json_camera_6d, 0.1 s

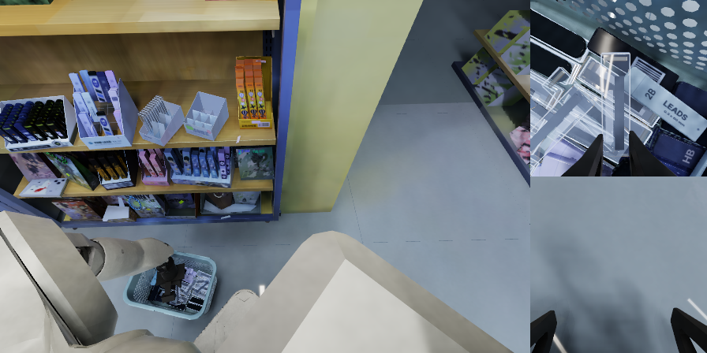R 556 581 937, 55 -13 83, 77 45 -44, 89. L -347 433 1034, 7 78 63, -97 19 -12, 20. Base. Head 40 58. Camera 1156, 0 -54 -84
{"right": {"position": [0.556, 0.581, 0.937], "rotation": [0.316, -0.883, -0.347, 0.775, 0.451, -0.443], "gripper": 0.089}, "left": {"position": [-0.347, 0.433, 1.034], "rotation": [0.212, 0.603, -0.770, -0.975, 0.190, -0.119], "gripper": 0.020}, "base": [0.000, 0.000, 0.000], "head": [0.703, 1.016]}

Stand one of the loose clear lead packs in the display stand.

{"right": {"position": [0.556, 0.581, 0.937], "rotation": [0.317, -0.883, -0.347, 0.775, 0.452, -0.443], "gripper": 0.089}, "left": {"position": [-0.341, 0.433, 1.032], "rotation": [0.206, 0.600, -0.773, -0.975, 0.195, -0.109], "gripper": 0.010}, "base": [0.000, 0.000, 0.000], "head": [0.703, 1.016]}
